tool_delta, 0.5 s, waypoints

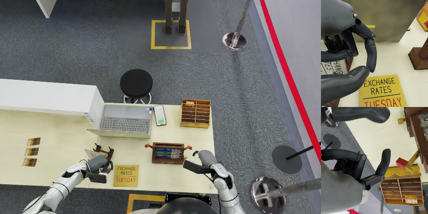R 181 1174 298, -47 86 16, 26 -4 96, 43, tips 71 85 126, 69 128 145, 46 91 76, 21 106 83, 1 113 79. L -276 1178 238, 58 78 -24, -46 7 -88, 0, tips 58 -117 75, 55 -127 120, 32 -104 59, 13 -114 66, -8 -116 61. Camera 1385, 0 88 47, 100 0 0

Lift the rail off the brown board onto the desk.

R567535517516481488510t501497502i501502500 L500501500501500500500t500500501i500500500
